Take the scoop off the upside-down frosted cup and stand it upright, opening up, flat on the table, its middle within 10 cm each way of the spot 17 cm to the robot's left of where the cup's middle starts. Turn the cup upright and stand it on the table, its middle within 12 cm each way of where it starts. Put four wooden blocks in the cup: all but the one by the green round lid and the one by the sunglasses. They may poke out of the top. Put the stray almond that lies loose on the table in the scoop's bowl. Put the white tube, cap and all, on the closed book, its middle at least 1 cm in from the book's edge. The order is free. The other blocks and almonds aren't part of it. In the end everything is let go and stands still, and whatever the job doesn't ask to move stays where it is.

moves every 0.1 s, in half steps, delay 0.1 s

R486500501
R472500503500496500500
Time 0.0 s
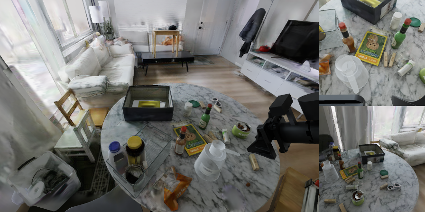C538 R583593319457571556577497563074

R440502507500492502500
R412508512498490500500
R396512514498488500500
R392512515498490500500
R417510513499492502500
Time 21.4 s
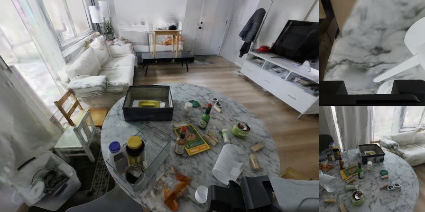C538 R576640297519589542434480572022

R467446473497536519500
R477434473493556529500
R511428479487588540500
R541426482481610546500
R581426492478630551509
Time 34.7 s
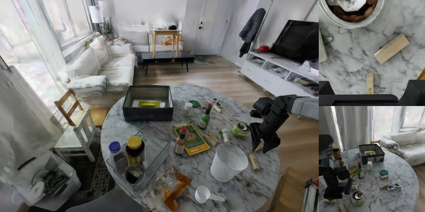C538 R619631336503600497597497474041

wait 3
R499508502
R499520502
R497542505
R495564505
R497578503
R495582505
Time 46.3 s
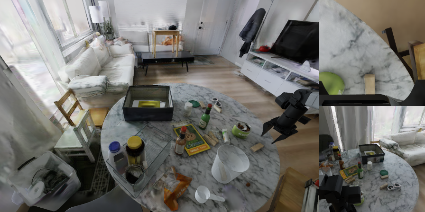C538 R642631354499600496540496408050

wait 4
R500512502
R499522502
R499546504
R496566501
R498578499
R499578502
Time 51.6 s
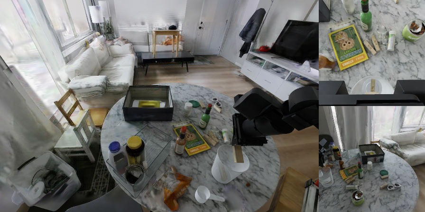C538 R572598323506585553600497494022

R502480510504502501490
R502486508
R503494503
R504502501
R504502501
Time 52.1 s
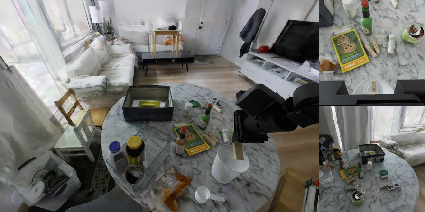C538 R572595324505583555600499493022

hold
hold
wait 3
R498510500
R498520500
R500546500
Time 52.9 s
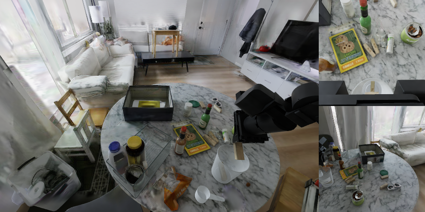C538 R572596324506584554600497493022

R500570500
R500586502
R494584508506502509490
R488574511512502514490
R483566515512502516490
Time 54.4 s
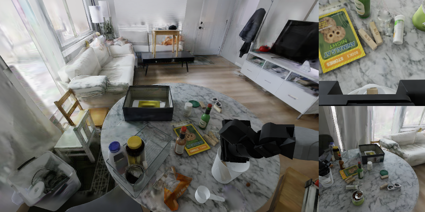C538 R572626325507584554600496493030

R501496498
R501494498
R500484498
R499476496
R500452494
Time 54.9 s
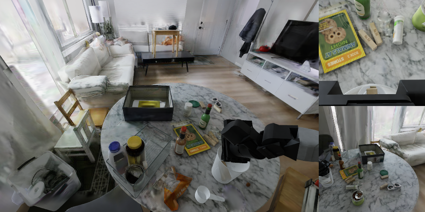C538 R573625324506583555600498493030

R500430490
R499398494
R503382495
R513376511500496498500
R522382523497490497500
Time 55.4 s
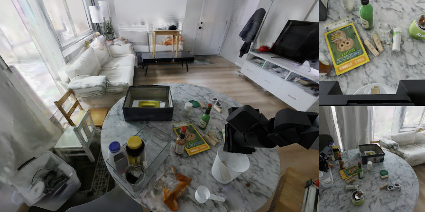C538 R571609326503582557600502493030

R529412549497484495505
R529446565492478494505
R518516574489472490500
R509566576487468491500
R498610581488464495500
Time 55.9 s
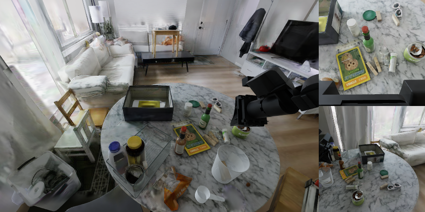C538 R577590340497578562600506498034

R487632590494464500500
R482642599499464504500
R475640607502464510500
R473622606507466513500
R471606600509468512500
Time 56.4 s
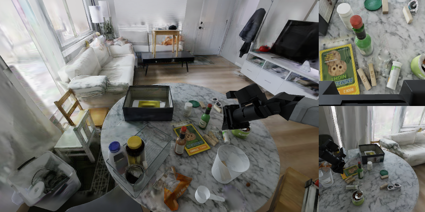C538 R581615356490582557599503512034

R472580577509472512500
R471562557506476509500
R475540531502482508500
R477530516499488504500
R483524504497492503500
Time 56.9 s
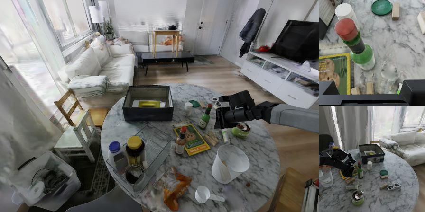C538 R580626368480578560597507523034

R486526501496494501500
R487528499494494501500
R489528499494494501500
R491526496494496500500
R495518497
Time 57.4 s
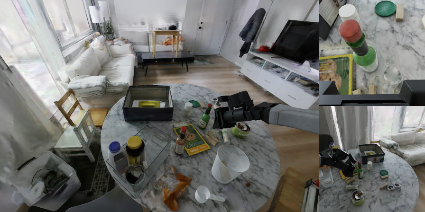C538 R578627369478577559596508526034

R498506499
hold
R498496500
R498496500
R500496500
R500496500
R500496502
R500496500
R500496502
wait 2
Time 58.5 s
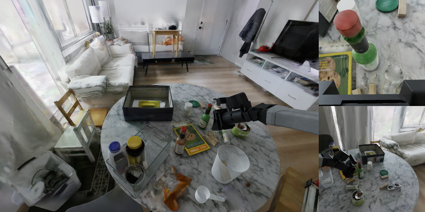C538 R578629369477578558596508526034

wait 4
R500512500
R499522502
R497544505
R494564510
R493578512
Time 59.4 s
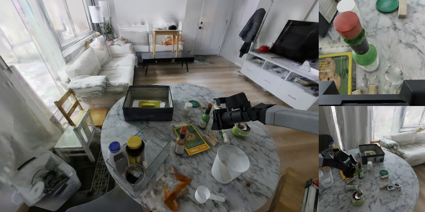C538 R577630370477578558596508526034

R494582510
R496564509
R496544509
R496522507505502503500
R497514505505502503500
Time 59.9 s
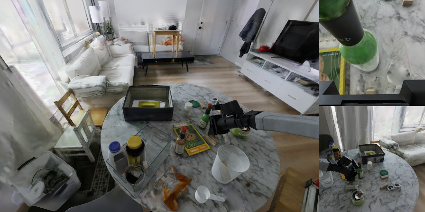C538 R577641371478579557596508526034

R499514502
R502516500
R501516498
R503516497
R503514495
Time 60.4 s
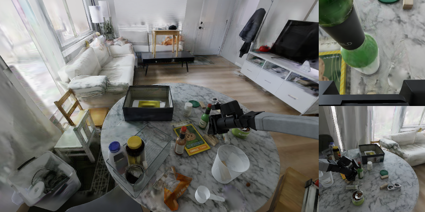C538 R576642372477578558596508526034

R501510498
R500504500
hold
hold
hold
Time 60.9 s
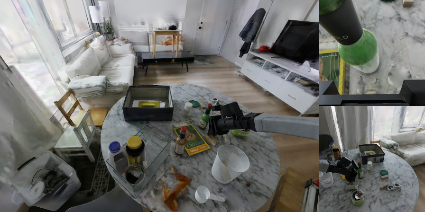C538 R576643372477578558596509526034

hold
hold
R502502500500500500472
R502502500500500500472
R500502500500500500485
R500500498500498500494
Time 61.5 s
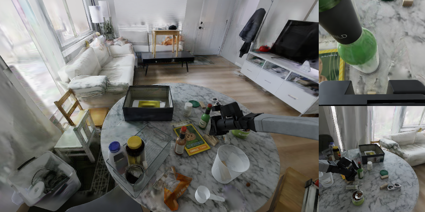C538 R576643372477578558596509526013

R500500500500498500494
R500500500500498500494
R499490496
R500482494
R503458489
R506436484
R506402476
R505368470500500500490
R500328465504500499490
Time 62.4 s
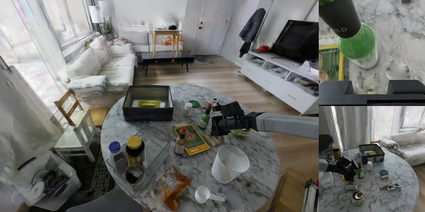C538 R578640368479581555596508525013

R492304461506500500490
R489296441503498497490
R490304420499498494490
R494338392495500489490
R498372369491502488490
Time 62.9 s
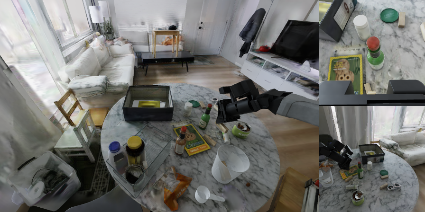C538 R574609363478578558596507527013

R499420339488504486490
R498450327488504486490
R501484341493506487490
R504508361493506489490
R510520409496508493490
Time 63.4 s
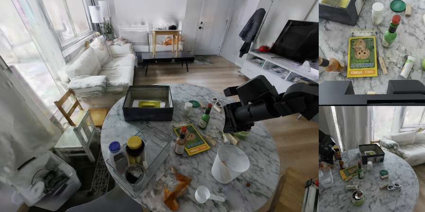C538 R568600332483583553595500531013

R512520448501510496490
R511500479504510501490
R509480494507508504490
R500462502510504508490
R498460500511502510490
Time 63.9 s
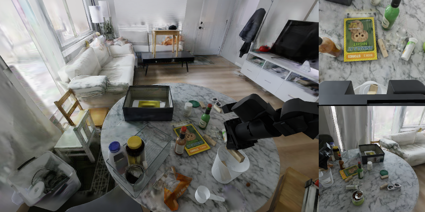C538 R570607325490586550596495527013

R498460500511502510490
R498460499509500510490
R498466499508500508490
R498478499505500505490
R496492501
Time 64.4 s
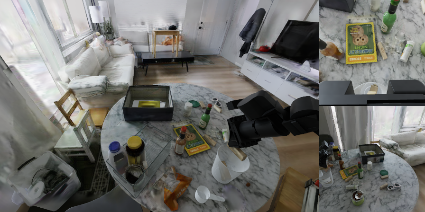C538 R570602325487584553596498526013

hold
hold
hold
hold
hold
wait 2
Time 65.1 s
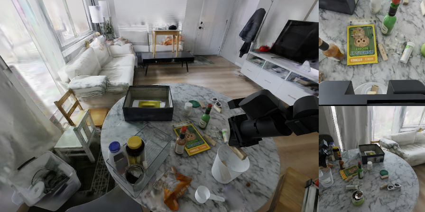C538 R570602325487583554596498526013

R500504502
R500504502
hold
R500516500
R500528500
R502554500
R505582497
R507596494
R503592497
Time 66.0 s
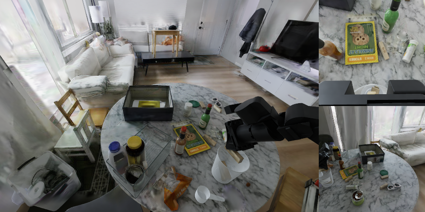C538 R570610325488584553596497526013

R497574503
R493560504503500505490
R493540506505500505490
R495532503
R498524500500500502514
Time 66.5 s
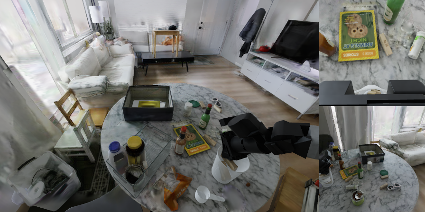C538 R570622325487584553596498526013

R503520497500500500510
R505516495498500499509
R506518492497500497495
R510520489
R510520489
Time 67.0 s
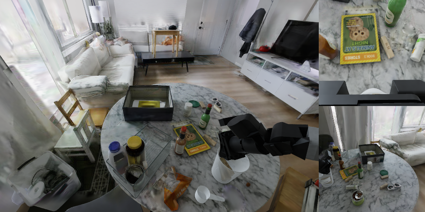C538 R569623326486582555596499526021

R510518489
R506512492
R503494495
R502478493
R503446489
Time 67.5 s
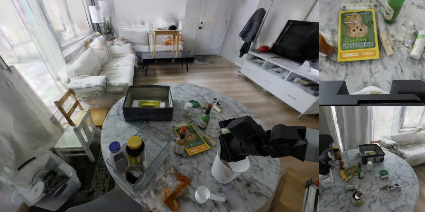C538 R570625325487583554596498526021

R504416484
R503374489501498504505
R507350488501496504505
R520352505499490502510
R528364522494484501507
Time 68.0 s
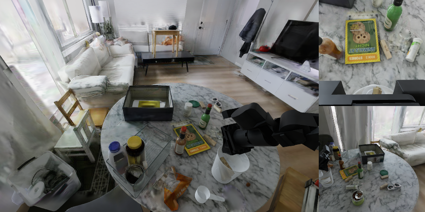C538 R568609325486583554596499527027

R539412556489478499507
R545460588484474496500
R542534593482468492500
R531578583480462493500
R515614560483458498500
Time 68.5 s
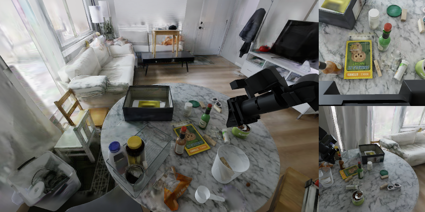C538 R576597344481584550594501534034

R499632554489458505500
R490638544494462510500
R485630547499464513500
R483590548504472516500
R481556546508476515500
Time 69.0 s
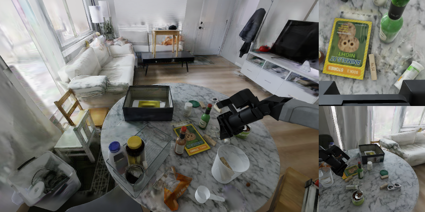C538 R578627350474590536586505550034

R483518537510484514500
R485498524509488512500
R491494515506492509500
R496496509503494505500
R500496506501496504500
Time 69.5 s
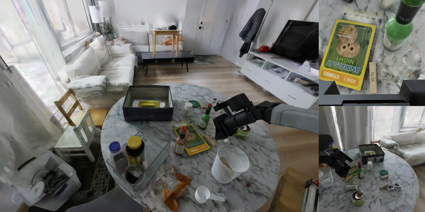C538 R576629354468587538583507555034

R501496504
R501498504
hold
hold
hold
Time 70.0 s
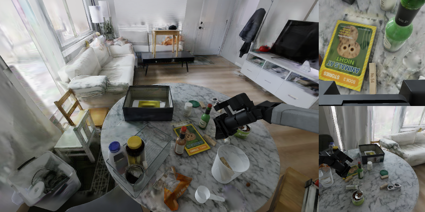C538 R576629354466586537582508556034

hold
R497510503
R498520507
R494542510500498500507
R492562510500498500507
R494574508
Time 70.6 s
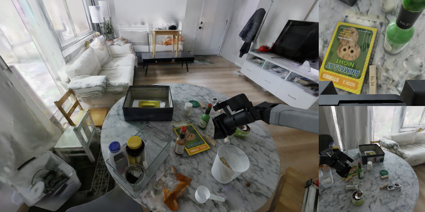C538 R575632356465586538582508557041

R493574506
R493552506
R491534506
R493514506
R495506503
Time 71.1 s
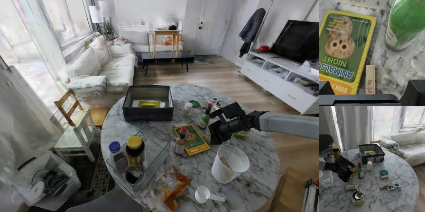C538 R575643356466586537582508557041

R496506501
R499508496
R500510494
R500510494
R500510494
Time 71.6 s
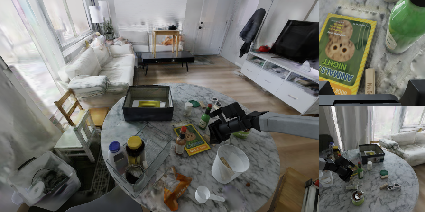C538 R574642357465585538582508557041

R501506496
R500504498
hold
hold
R502502500500500498466
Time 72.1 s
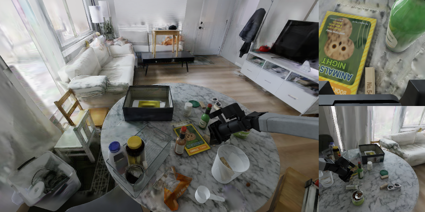C538 R574643357465586538582508557041

R502500500500500498466
R502500500500500500479
R502500500500502498494
R502500500500500498494
R502500500500500498494
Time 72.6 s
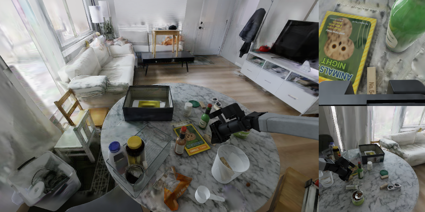C538 R574643357465586537582508557013

R504492499
R504482499
R508462498
R510442498
R512408499
R511376503
R513342501508496500490
R516320496508492498490
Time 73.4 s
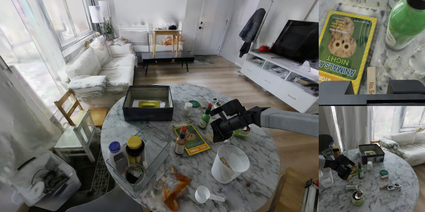C538 R575635356467588534582508557013

R517314471507488496490
R521322443504486491490
R522350398499486488490
R521372369496484484490
R509408339496482484490
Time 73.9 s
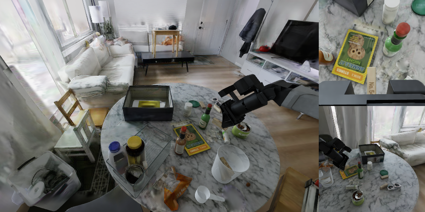C538 R577607352467587536579504562013

R501428331499482486490
R501458341499488488490
R503482355500492490490
R505494396500498492490
R504496427
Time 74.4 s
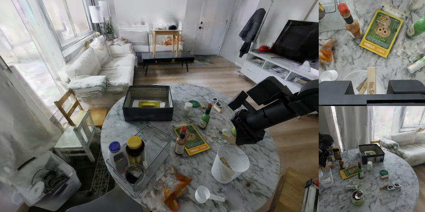C538 R574599321470591528569500572013

R504486466506504500490
R507482486507506502490
R505476495507504504490
R503474497508504506490
R503476497508502506490
